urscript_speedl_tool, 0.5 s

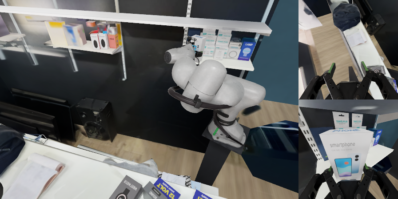R 350 477 1168, 70 17 69, 71 -1 -71, 90. L -429 420 109, -40 86 32, 59 -2 81, 91. Camera 814, 0 63 78, 100 0 0

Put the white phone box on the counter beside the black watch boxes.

speedl(in_tool([0.003, 0.029, -0.089, 0.14, -0.18, -0.03]), a=5) # right
rq_move(116) # right
speedl(in_tool([0.000, 0.000, 0.000, 0.00, 0.00, 0.00]), a=5) # left
rq_move(1) # left
